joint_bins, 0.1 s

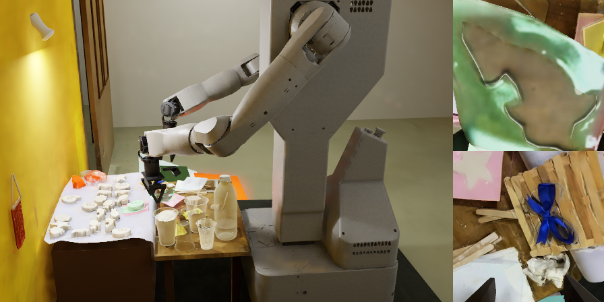R joints -6 -56 30 91 1 -35 53, 478 -380 154, 13 23 -96, 88 -48 0, 47. L joints 43 7 -78 -60 -49 -19 76, 524 -104 105, -5 6 -100, -26 96 7, 81. Torso joints -560. Base. Camera 449 1697 940, -10 -93 -34, -99 11 0

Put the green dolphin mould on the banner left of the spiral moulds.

128 128 128 128 128 128 128 136 127 130 136 135 133 141 131 125 128 128 128 128
